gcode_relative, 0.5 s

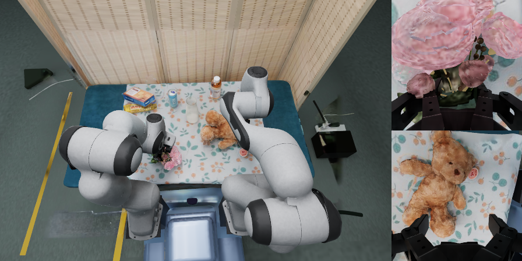R 332 -247 307, 2 0 -100, -100 -2 -2, 85. L 272 168 50, -15 5 -99, -94 31 15, 42. Camera -199 -22 1200, 48 -1 -88, -4 -100 -1

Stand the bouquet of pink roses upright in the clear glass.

T2 G91 G1 X28.0 Y-17.5 Z113.4 A-16.9 B1.3 C6.4 S2.3
